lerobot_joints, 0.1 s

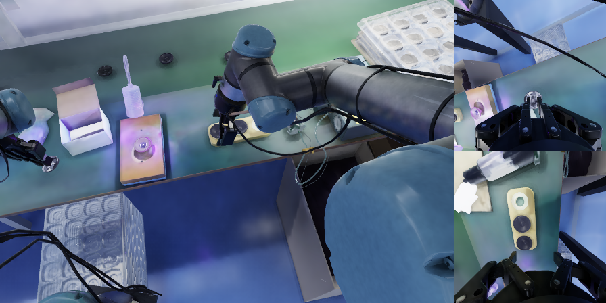R joints 114 -64 100 -132 -75 -80, 491 141 74, -2 29 -96, -96 -26 -6, 87. L joints 122 -81 122 -127 -107 30, 348 583 72, 9 -27 -96, -1 96 -28, 20. Camera 40 29 751, 49 10 -86, 13 -99 -4
{"right_j1.pos": 114.5, "right_j2.pos": -63.9, "right_j3.pos": 99.9, "right_j4.pos": -132.2, "right_j5.pos": -74.6, "right_j6.pos": -80.3, "right_grip.pos": 99, "left_j1.pos": 121.6, "left_j2.pos": -81.4, "left_j3.pos": 122.2, "left_j4.pos": -127.1, "left_j5.pos": -106.5, "left_j6.pos": 30.5, "left_grip.pos": 23}

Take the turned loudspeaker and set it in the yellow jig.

{"right_j1.pos": 113.7, "right_j2.pos": -65.9, "right_j3.pos": 104.5, "right_j4.pos": -137.9, "right_j5.pos": -68.0, "right_j6.pos": -78.1, "right_grip.pos": 100, "left_j1.pos": 122.5, "left_j2.pos": -80.3, "left_j3.pos": 120.0, "left_j4.pos": -120.9, "left_j5.pos": -112.3, "left_j6.pos": 32.7, "left_grip.pos": 0}
